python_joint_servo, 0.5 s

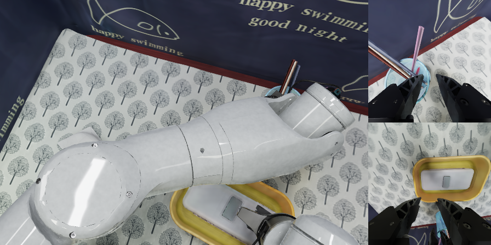R joints 18 -29 -24 -137 -12 1 78, 310 -173 146, 20 -6 -98, 29 96 0, 40. L joints 7 -107 11 -41 -123 47 39, 543 -197 86, 38 -19 -90, -54 -84 -6, 28. Camera 268 -16 757, 29 9 -95, 27 -96 -1
right.servo_j([0.309, -0.501, -0.418, -2.392, -0.207, 0.021, 1.354])
right.gripper.move(0.040)
left.servo_j([0.121, -1.864, 0.187, -0.708, -2.146, 0.817, 0.686])
left.gripper.move(0.028)

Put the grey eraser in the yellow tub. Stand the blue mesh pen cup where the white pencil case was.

right.gripper.move(0.041)
left.servo_j([0.009, -1.648, 0.132, -1.149, -2.393, 0.730, 0.977])
